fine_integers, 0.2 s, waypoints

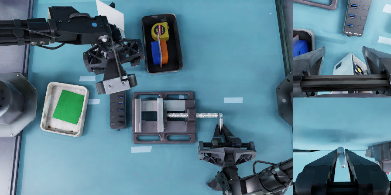R -82 -196 24, 83 -2 -56, 2 100 -1, 10. L 91 102 111, -6 -5 -100, -21 98 -3, 63. Camera -152 4 806, 22 3 -98, 0 -100 -3
-8211,-19559,2406,108,21702,-221,1000,9105,10185,11083,3166,-30629,632,6329

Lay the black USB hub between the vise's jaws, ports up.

-8207,-19584,2406,49,21839,-184,0,8110,11190,7083,34,-30557,-178,6384
